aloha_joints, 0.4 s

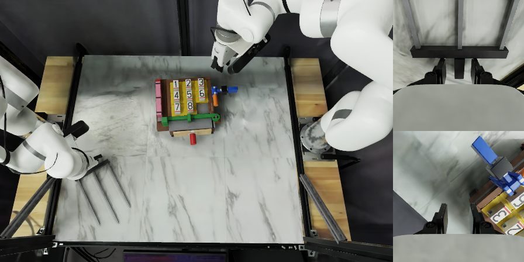R joints -31 -2 -53 0 57 188, 227 -153 175, 0 0 -100, -77 64 0, 30. L joints -34 -16 -15 6 45 -162, -118 341 33, 24 15 -96, -54 84 -1, 39. Camera -317 -66 991, 33 1 -94, 1 -100 0
[-0.600, -0.278, -0.258, 0.107, 0.779, -2.835, 0.44, -0.543, -0.038, -0.921, 0.002, 0.988, 3.275, 0.34]

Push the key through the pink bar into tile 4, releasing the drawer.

[-0.599, -0.282, -0.260, 0.107, 0.779, -2.834, 0.45, -0.543, -0.038, -0.921, 0.002, 0.988, 3.275, 0.34]
